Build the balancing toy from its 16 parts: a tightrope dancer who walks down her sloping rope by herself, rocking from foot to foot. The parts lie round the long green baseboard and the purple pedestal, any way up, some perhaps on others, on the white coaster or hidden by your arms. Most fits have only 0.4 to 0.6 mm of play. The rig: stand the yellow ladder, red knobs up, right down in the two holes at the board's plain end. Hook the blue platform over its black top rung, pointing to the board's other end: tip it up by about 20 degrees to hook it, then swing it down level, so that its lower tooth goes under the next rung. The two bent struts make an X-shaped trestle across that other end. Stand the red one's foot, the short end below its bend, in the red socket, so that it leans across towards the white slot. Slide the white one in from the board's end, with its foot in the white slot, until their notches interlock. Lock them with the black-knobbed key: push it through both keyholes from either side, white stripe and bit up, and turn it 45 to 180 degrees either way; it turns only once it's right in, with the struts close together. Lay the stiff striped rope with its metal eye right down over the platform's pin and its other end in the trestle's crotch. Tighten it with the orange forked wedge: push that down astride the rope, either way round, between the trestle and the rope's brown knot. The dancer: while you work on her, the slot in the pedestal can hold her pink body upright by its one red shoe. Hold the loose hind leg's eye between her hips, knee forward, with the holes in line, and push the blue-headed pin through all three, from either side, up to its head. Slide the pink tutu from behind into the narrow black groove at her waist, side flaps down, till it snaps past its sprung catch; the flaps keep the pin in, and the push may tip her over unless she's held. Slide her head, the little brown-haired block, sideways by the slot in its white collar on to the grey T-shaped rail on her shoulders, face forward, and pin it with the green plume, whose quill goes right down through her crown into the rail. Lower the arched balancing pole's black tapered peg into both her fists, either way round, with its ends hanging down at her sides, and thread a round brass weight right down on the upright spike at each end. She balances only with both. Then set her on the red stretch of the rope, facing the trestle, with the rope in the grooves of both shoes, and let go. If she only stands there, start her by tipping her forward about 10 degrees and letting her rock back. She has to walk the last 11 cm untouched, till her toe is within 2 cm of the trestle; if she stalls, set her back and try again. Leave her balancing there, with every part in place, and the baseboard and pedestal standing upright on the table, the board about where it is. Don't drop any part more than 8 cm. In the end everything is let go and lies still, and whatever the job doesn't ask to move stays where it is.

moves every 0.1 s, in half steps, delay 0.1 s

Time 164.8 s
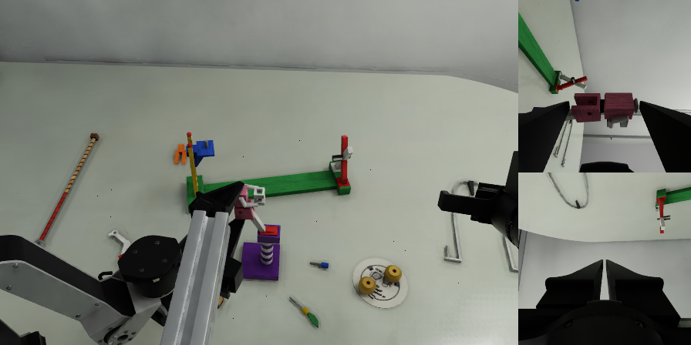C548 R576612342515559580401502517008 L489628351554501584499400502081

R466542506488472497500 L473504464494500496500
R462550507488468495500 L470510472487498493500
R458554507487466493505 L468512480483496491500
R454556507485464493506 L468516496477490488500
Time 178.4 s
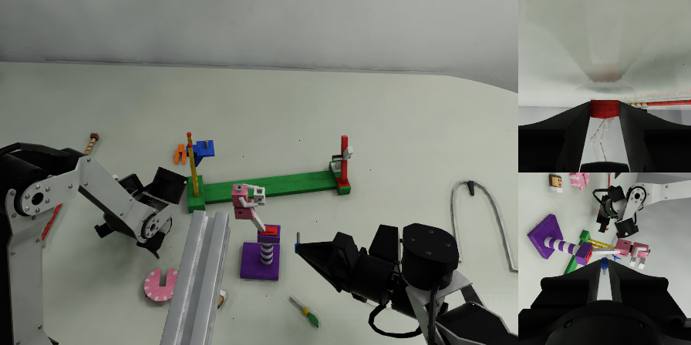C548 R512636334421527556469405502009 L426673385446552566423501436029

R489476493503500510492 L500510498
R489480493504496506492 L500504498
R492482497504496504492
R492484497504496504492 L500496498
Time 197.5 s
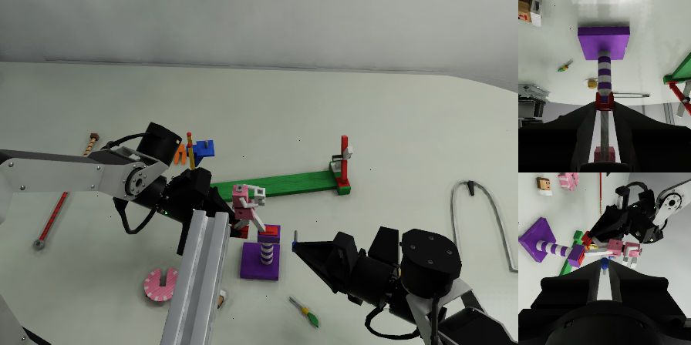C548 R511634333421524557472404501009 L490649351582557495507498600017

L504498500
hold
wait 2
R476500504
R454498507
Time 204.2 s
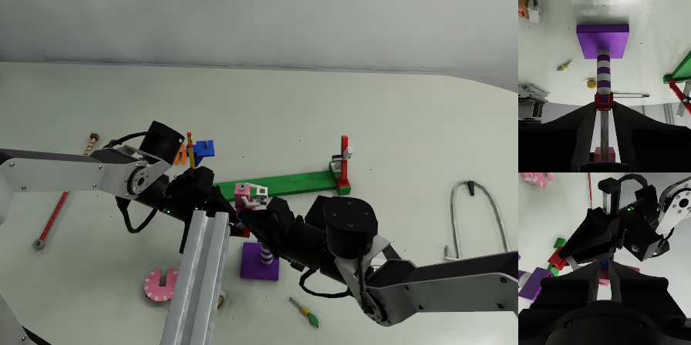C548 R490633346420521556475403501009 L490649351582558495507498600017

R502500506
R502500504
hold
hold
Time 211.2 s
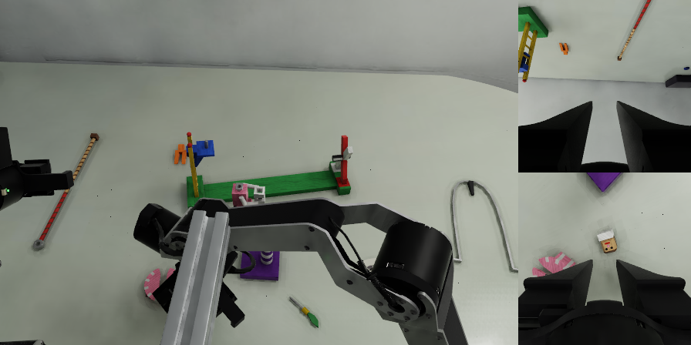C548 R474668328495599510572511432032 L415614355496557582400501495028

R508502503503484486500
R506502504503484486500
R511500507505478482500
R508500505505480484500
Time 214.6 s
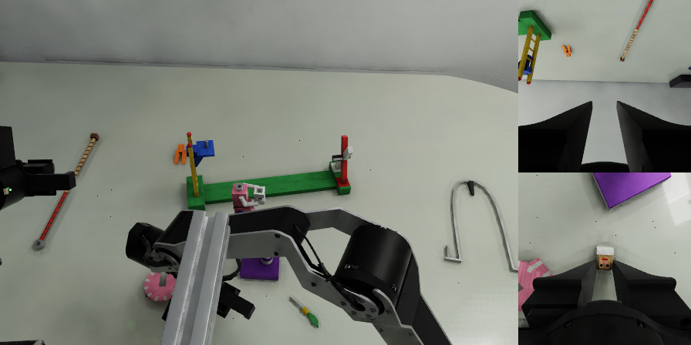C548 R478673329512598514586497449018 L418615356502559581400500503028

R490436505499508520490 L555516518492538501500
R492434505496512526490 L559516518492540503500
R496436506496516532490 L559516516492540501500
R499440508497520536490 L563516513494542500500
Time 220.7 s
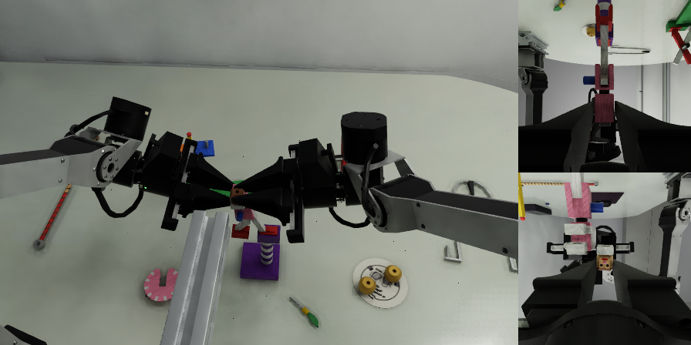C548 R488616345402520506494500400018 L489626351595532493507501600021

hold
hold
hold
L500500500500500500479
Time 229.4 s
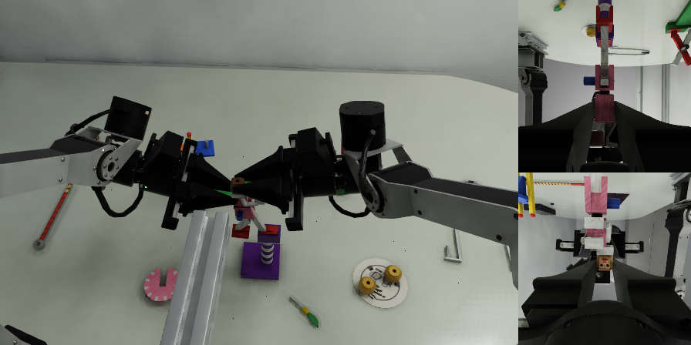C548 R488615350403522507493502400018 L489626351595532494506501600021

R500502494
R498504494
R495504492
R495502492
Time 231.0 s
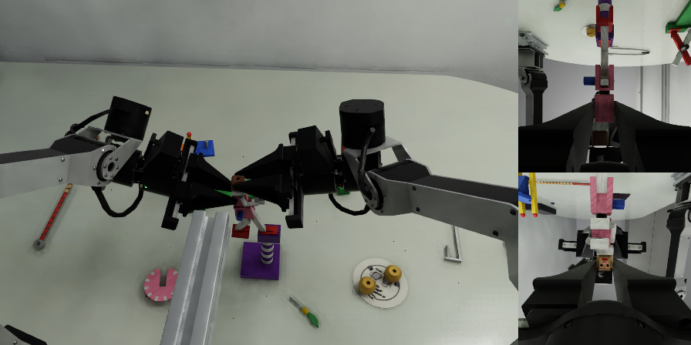C548 R488615351403521507493502400018 L489626351595532494506501600021

R500500494
R499500492
R497500492
R497500492
R497500492
R499500492
R500500494
R500500496
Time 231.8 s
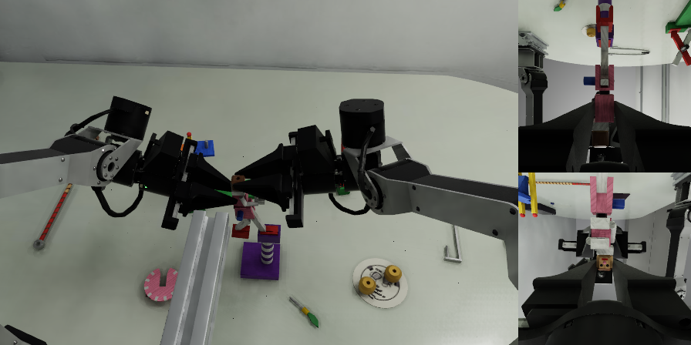C548 R488615351403521507494502400018 L489626351595532494506501600021

hold
hold
R502500504
R503500512500502500490
R501500514
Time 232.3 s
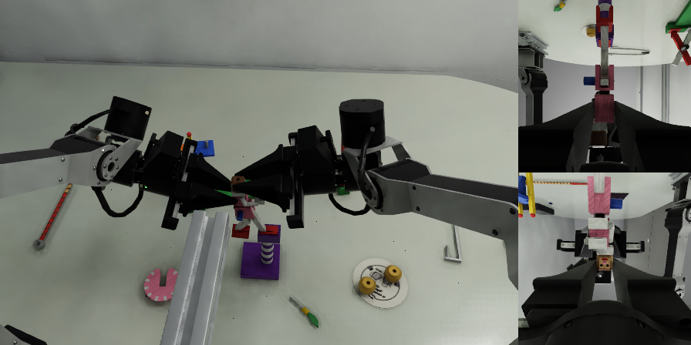C548 R488615350402521506495501400018 L489626351595532494506501600021

R501500514
R501500514
R501500514
R501500510
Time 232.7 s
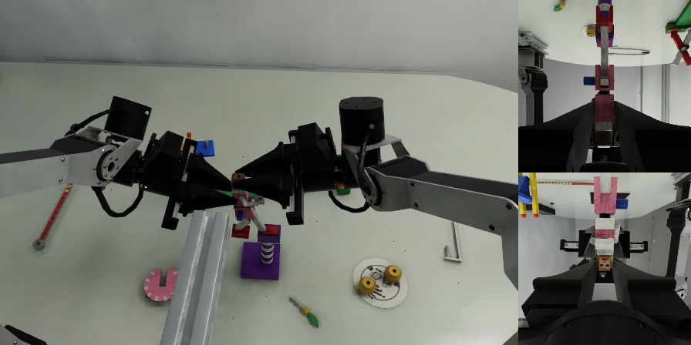C548 R488615352402521506494501400018 L489626351595532494506501600021

R501498508
R500498506
R500498506
R500500506
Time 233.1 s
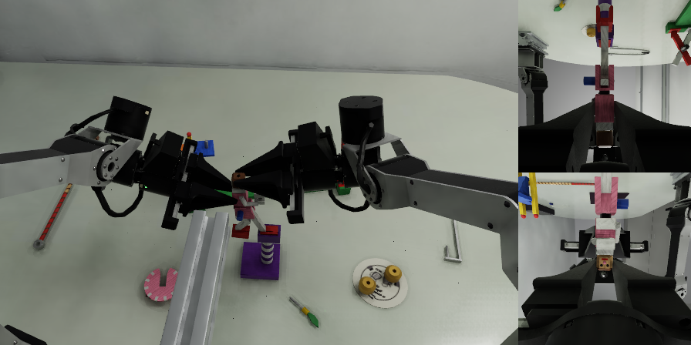C548 R488615352402521505495501400018 L489626352595532494506501600021

R500500506
R500500506
R500500504
R500500504
R500500504
R500500504
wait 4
R500500500500500500514 L500500500500500500514
R500500498500498500512 L498500502500500500512
R500500496498498500509 L500498500500500500509
R499502490 L498500500
R499502490
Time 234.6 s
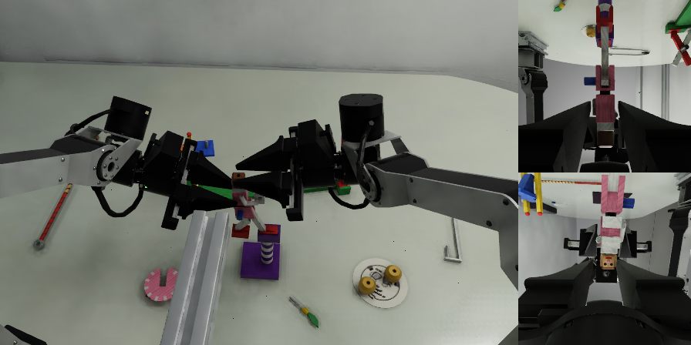C548 R488615353402521507494503400029 L489626351594532494506501600031

R499502490
R499502490
R499502492
R499502492
R500500494
R500500496
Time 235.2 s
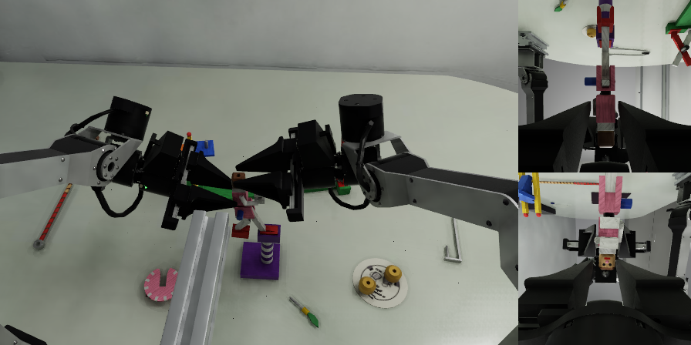C548 R488615353402521506494501400029 L489626351594532494506501600031

hold
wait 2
R512498497 L490494501
R526496496 L478490502
R542492499500508498500 L468490504502494500500
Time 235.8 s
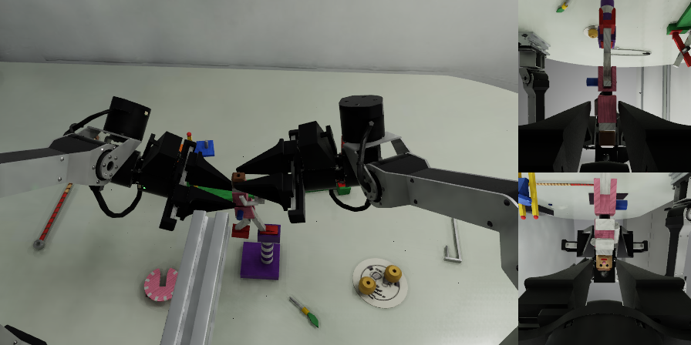C548 R490615352402521504496500400029 L487626351594532492507502600031

R554488500500514498500 L464492507502490500500
R562488499500522496500 L464504501500482502500
R568488499498530496500 L466516498498476504500
R572490499496538494500 L469526494500468506508
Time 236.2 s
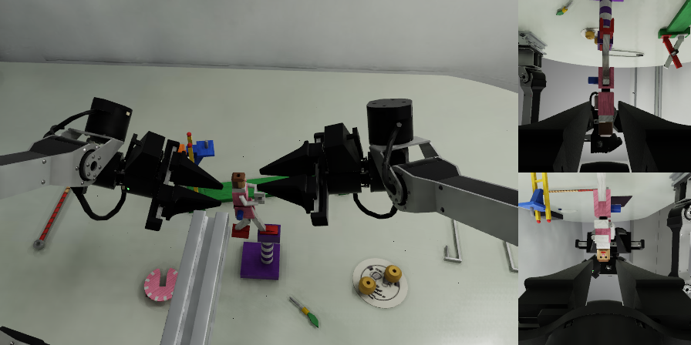C548 R500614351404524515483496401029 L481627351594533502497503600031

R572490497496540494500 L473530490500462504508
R572488495498540494500 L477532484500460504509
R572488495497542492500 L478532480500462504506
R572488495497542492500 L480530477502464502508
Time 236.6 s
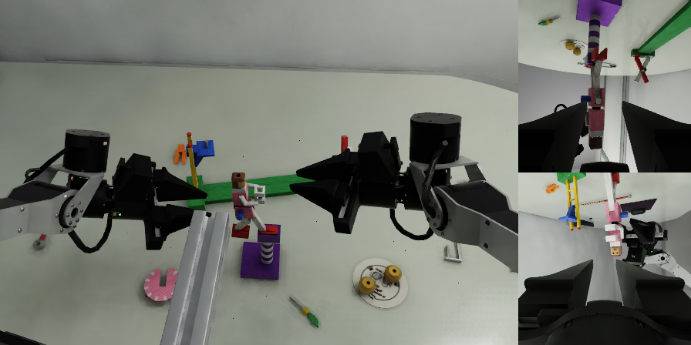C548 R514614350413531539457491410029 L475634351589538527468505595043

R572488493498540494500 L480532479502464502505
R572488493498542494500 L482534479500464504507
R572490495497542492500 L484532477500464504505
R572488493497540492500 L486530475500466502507
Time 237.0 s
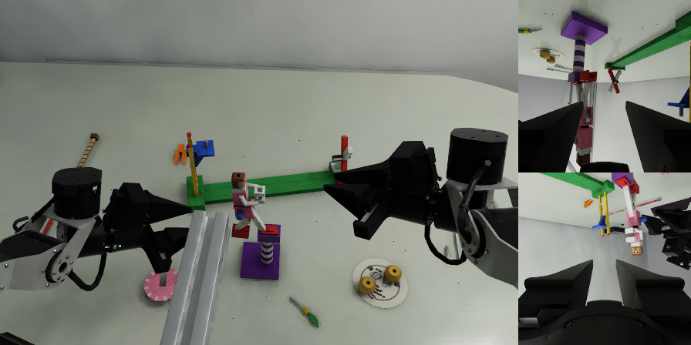C548 R527614349428537559434490425029 L470642349575542551442505581051

R572488493496542494500 L486530475500468502505
R574488493497542492500 L488532475500468502507
R572488493497540492500 L490532477500468502505
R572486493495540492500 L492536473498470502507
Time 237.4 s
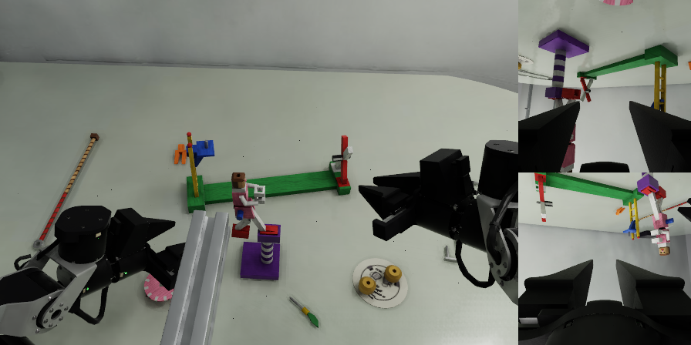C548 R540614347448544573416489447029 L465649347556544570421505561059

R572486495497542492500 L492538473496472502505
R572482495497542492500 L492540473496472504507
R570484493497540492500 L492542473494470504505
R572484493497540492500 L492546471492470507508
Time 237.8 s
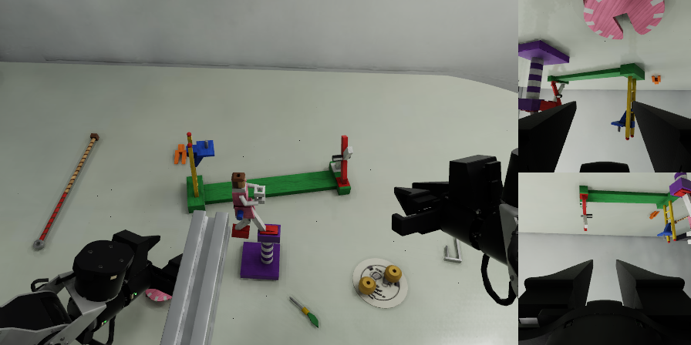C548 R553614346472551581404491472029 L460655345535546582407506536067

R572486491495540492500 L492548471493472509506
R570488491495540492500 L492546475495474510507
R562488493495534492500 L494540478495478512505
R544488497498524494500 L499530482497486510500
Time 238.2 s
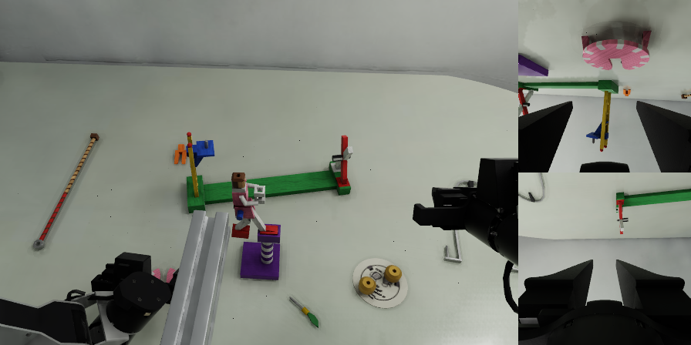C548 R566613344495556583400495498029 L456662341514550586401505513076

R538488497498522496500 L499522486499488508500
R534492498498520496500 L495518490500488506500
R530494498498516496500 L497514492500490506500
R526494498498514496500 L498512494500492506500
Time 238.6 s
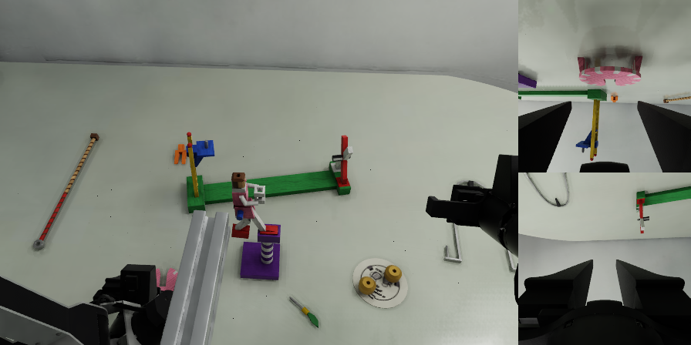C548 R572612343507557582401497510029 L455666340504551586400502503076

R520492499500510498500 L500506496500496504500
R518492499500510498500 L500504498502496502505
R520494499500510498500 L498504498502492500505
R520494499500510496500 L498506496502492502500
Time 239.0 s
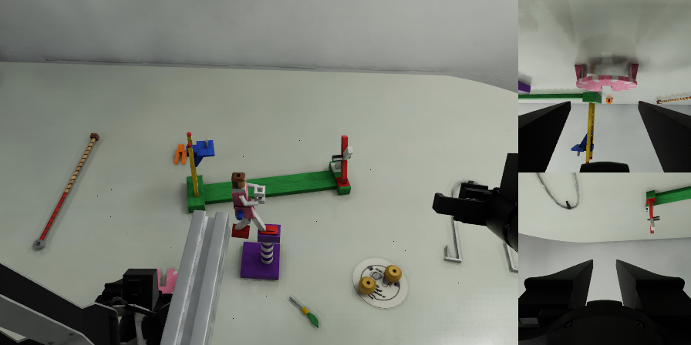C548 R575612342512558581401498516029 L454667339499551586400502498080

R520494499498512496500 L498504496502494504500
R514494499500508498500 L500504498
R506494502
R504494500
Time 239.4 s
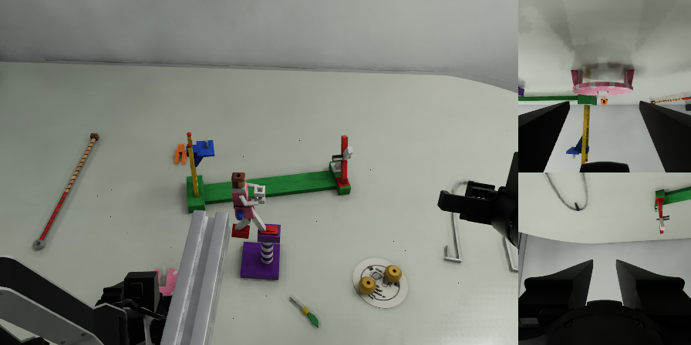C548 R577612342517559579402499521029 L453668338496551586400499496080

R504494500 L504496500
R504494502 L504496500
R504494502 L504498500
R502494500
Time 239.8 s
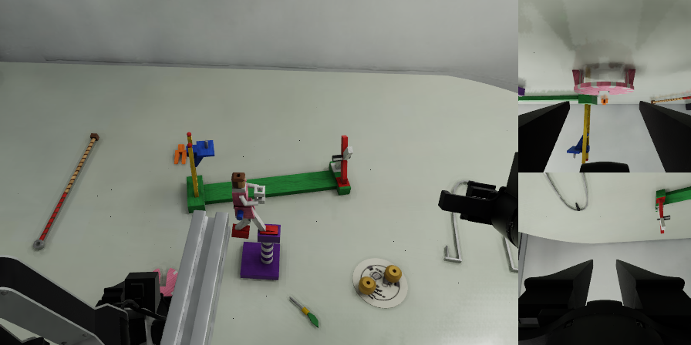C548 R578612342517559579402499521029 L454668338496550586400500496080

R502496500
hold
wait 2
L498510502
L498520502
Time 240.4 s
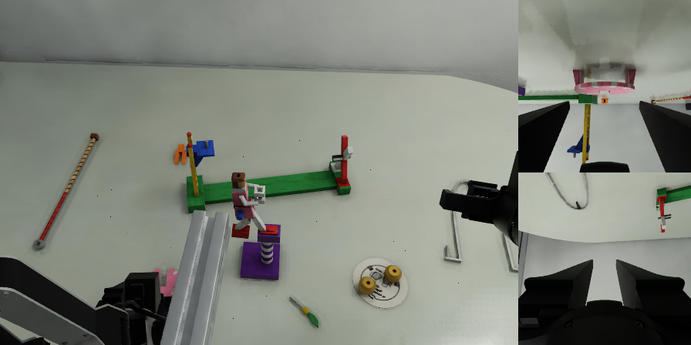C548 R578611342517558579402500521029 L455668339497550587400501496080

L494518500
L490520499498498506500
L492520499
L494520498
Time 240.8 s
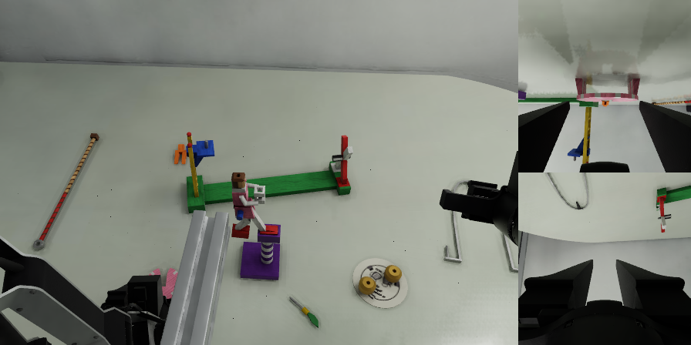C548 R578611342517558579402500521029 L454671339496550587400501495080

L494518500
L492518499
L492520499
L492516499
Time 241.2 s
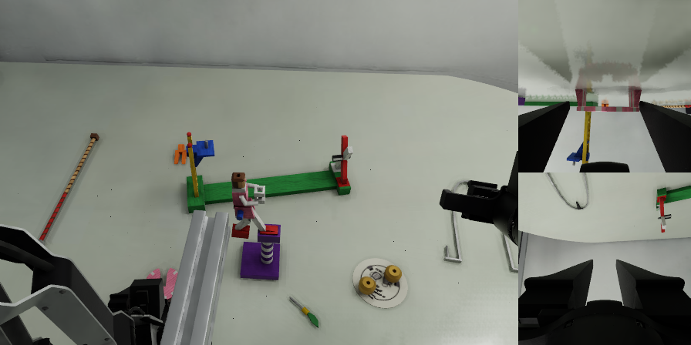C548 R578611342517558579402500521029 L455674339496550587400501495080

L492510499498500504460
L494504498498500502460
L494502500498500502460
L496502500498500502460
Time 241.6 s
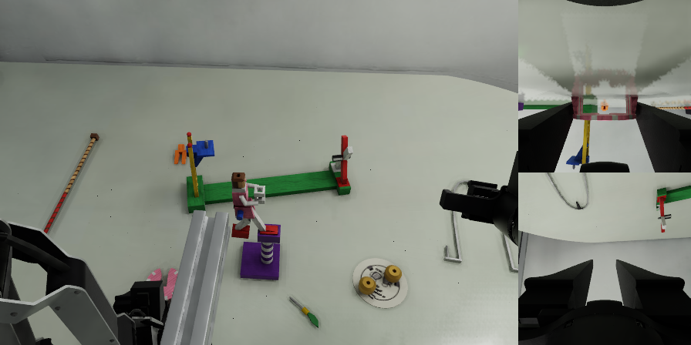C548 R578611342517558579402500521029 L454675339496550587400500495065

L496502500498500500460
L496502500500500500460
L496502498
hold
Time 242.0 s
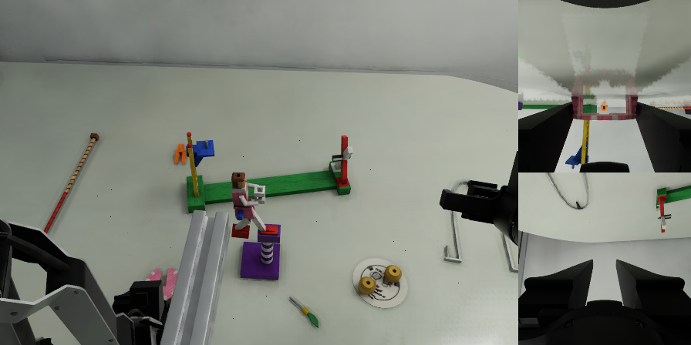C548 R578611342517558579402500521029 L454675339496550587400501495065

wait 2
R486504503502492500500 L500490500
R472506506504484502500 L502480500
R458512507504476506500 L506468502
R452518505504470506500 L514458503500504494490
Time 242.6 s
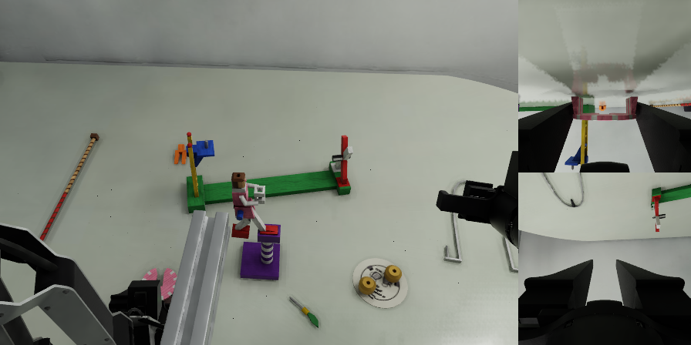C548 R574612343509557582401498513029 L452673338494551586400496495065

R446522506506466506500 L519454507499510490490
R442524506506466506500 L519454509499512490490
R440524506507464508500 L515458511501518488490
R436524507507462508500 L517462513501526490490
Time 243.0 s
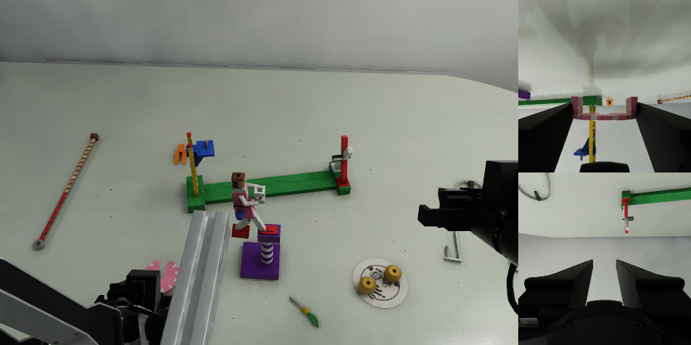C548 R563615345486552584401494488029 L455667339504553585400495507065

R440526506506464506500 L515462517501528488490
R438528505504462506500 L515462519503528488490
R438530505505462508500 L514456523505528486490
R438530507505462508500 L514456523505530488490
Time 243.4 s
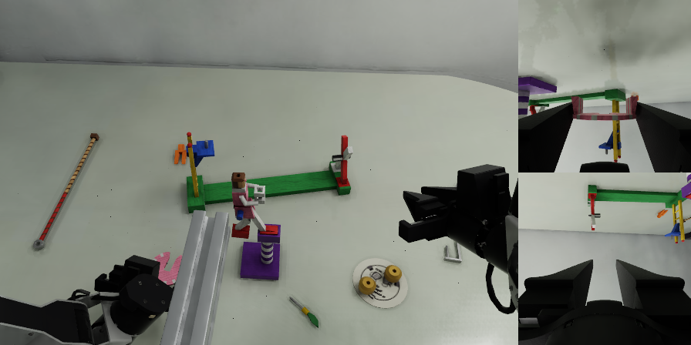C548 R551617347463545581408492462029 L459663340526555580406497533065

R438530505503462508500 L510452527505530488490
R438532505503462508500 L508452529505528490490
R438532505502462506500 L502452532505526492490
R438534503502462506500 L504452532508526493490
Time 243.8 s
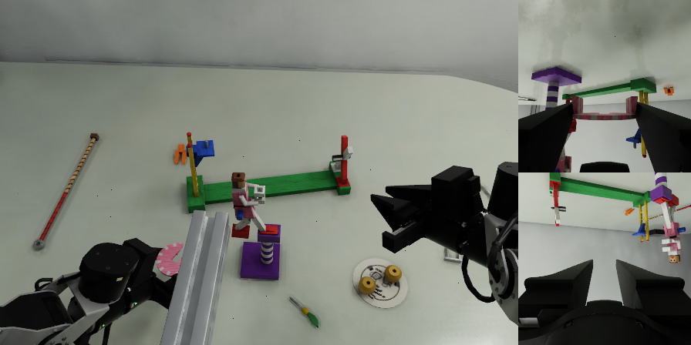C548 R540620348441538572421492439029 L464657342550554568419501559065

R436532503503462508500 L502454532506526494490
R436534503500462506500 L504458530504528496490
R436534503500460506505 L500460532504526496490
R436532503500460506505 L502464532502528498490
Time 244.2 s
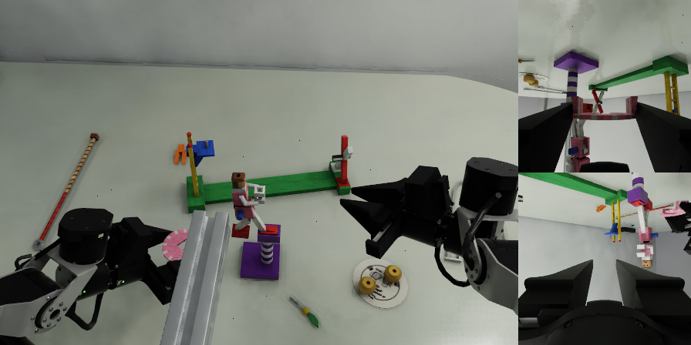C548 R528624349423531556440494420031 L467649344568550554437501578065

R438532503500462506500 L502468532500528500490
R436528505502462506500 L504468530498530498490
R436528505502460506500 L506470530498532498490
R436530503502460506500 L506470530498532500490
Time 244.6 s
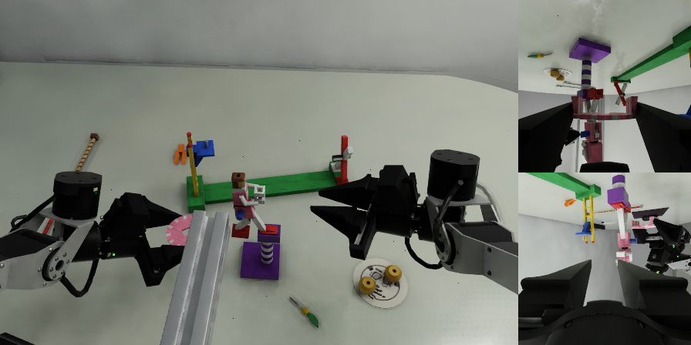C548 R516627350410526535463496407033 L469644346580549535460500592065

R436530505502462506500 L510472529498532500490
R436530503502464506500 L512470527498532498490
R440528502500470504500 L512472525498534498490
R446526502500476504500 L512474525498532498490
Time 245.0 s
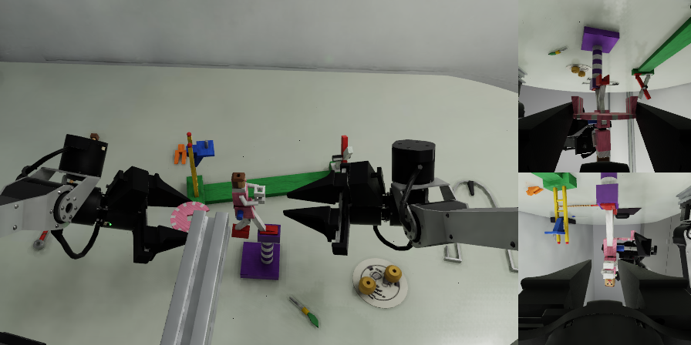C548 R505631351403521515484499401033 L472638349586549513486500599065

R464516499500484502500 L508484523496518498490
R472514498498490500500 L513486519496516498490
R474510498498492500500 L519484513500520498490
R478506498 L517486511500514498490
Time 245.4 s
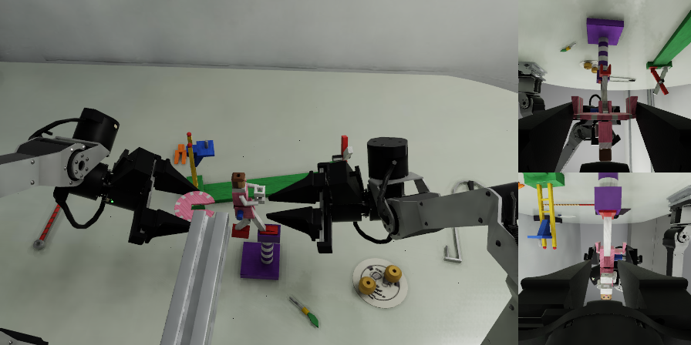C548 R500633352402520508492500400033 L474635351588548500500501600065

R488504497 L519490507500510500490
R494502496 L520492503500508500490
L522492504502508498490
L516494503502506498490
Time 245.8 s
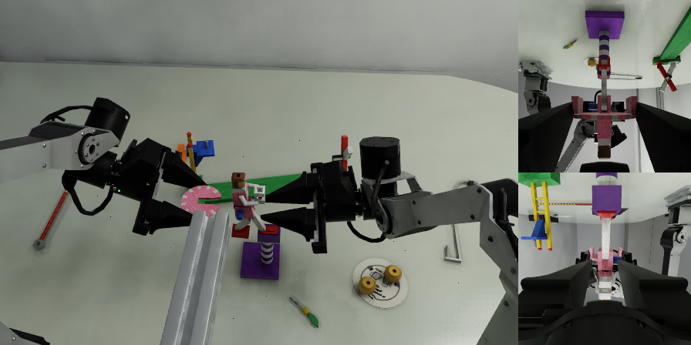C548 R498633352402520506493500400033 L476633352588548495505501600065

L516496501
L518494501
L520494501
L514496501
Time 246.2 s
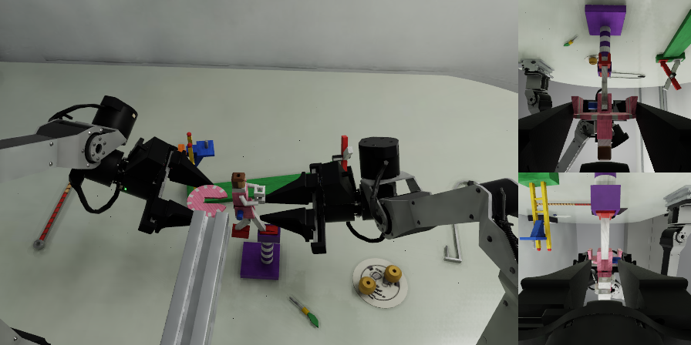C548 R498633351402520506494500400033 L479633352588547494506502600065

L508496499
L504496502
L502496502
L502498502
L502496502
L502498502
L502498502
hold
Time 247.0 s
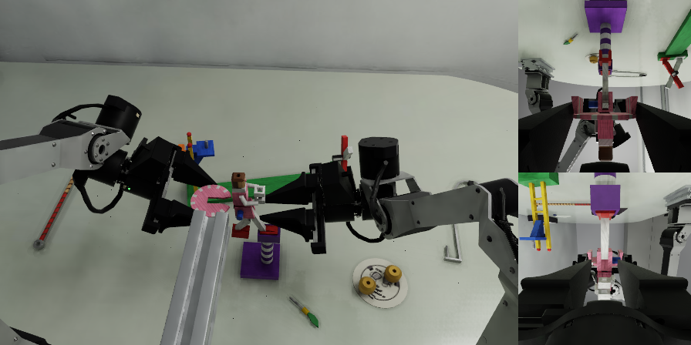C548 R498633351402520506494500400033 L480633352588547494507501600065

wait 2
R494502500
R486504501
R482506501
R482506501
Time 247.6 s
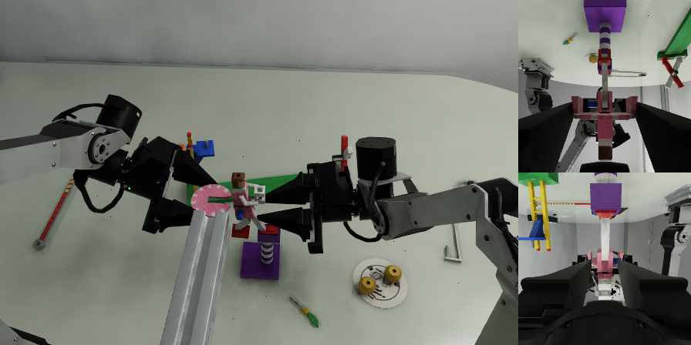C548 R496634352402520506494499400033 L480633352588547494507501600065

R482506501
R486504501
R486502501
R486502503
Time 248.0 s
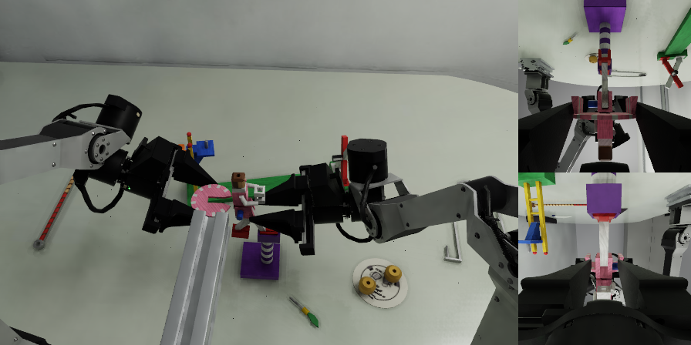C548 R493635351402520506494499400033 L480633352588547494507501600065

R490502503500500500490
R496500502500500500490
R498500502500502500494
hold
